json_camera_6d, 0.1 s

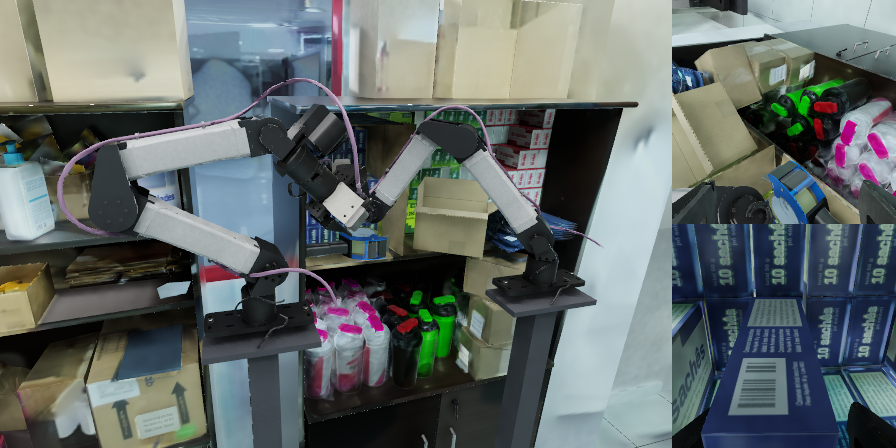R -5 -99 1191, -20 -32 93, 98 -7 19, 52. L 42 -12 805, 64 56 53, -65 76 -2, 61. Camera 460, 1 -95 -33
{"right": {"position": [-0.005, -0.099, 1.191], "rotation": [-0.005, -0.946, -0.324, 0.980, -0.069, 0.186], "gripper": 0.052}, "left": {"position": [0.042, -0.012, 0.805], "rotation": [0.421, 0.331, -0.845, -0.647, 0.763, -0.024], "gripper": 0.061}}

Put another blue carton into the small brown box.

{"right": {"position": [-0.009, -0.097, 1.191], "rotation": [-0.014, -0.946, -0.324, 0.975, -0.085, 0.207], "gripper": 0.051}, "left": {"position": [0.042, -0.012, 0.805], "rotation": [0.421, 0.331, -0.845, -0.645, 0.764, -0.023], "gripper": 0.060}}
